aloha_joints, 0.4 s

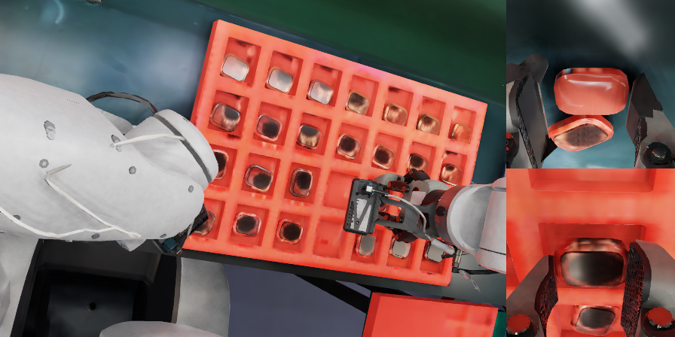R joints -53 -24 25 -118 -49 -36 69, 257 -264 32, -2 2 -100, 100 2 -2, 36. L joints 11 -53 30 -114 58 -32 -54, 232 145 13, 0 1 -100, -79 62 0, 41. Camera 254 252 709, 1 -41 -91, 22 -89 40
[0.189, -0.930, 0.520, -1.985, 1.005, -0.567, -0.937, 0.34, -0.919, -0.413, 0.433, -2.057, -0.850, -0.629, 1.212, 0.30]

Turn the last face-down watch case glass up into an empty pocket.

[0.186, -0.928, 0.520, -1.989, 1.005, -0.570, -0.937, 0.18, -0.912, -0.407, 0.434, -2.067, -0.839, -0.628, 1.219, 0.42]
